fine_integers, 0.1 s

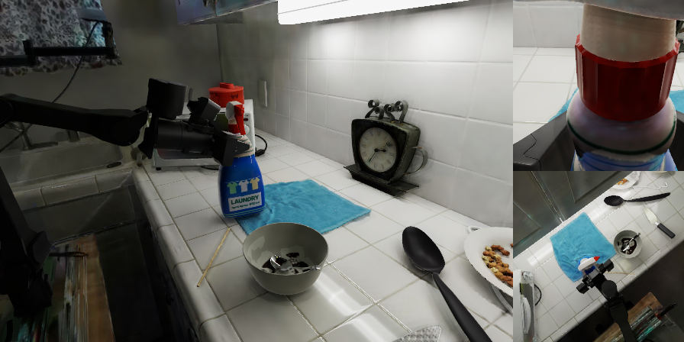R 472 -93 183, 95 2 -31, 2 -100 -1, 39. Camera 180 -682 388, 45 80 -38, 86 -51 -5
47190,-9258,18298,-25274,-208,-18372,3948

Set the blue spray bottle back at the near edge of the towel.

47262,-9221,17939,-25252,-259,-18390,0
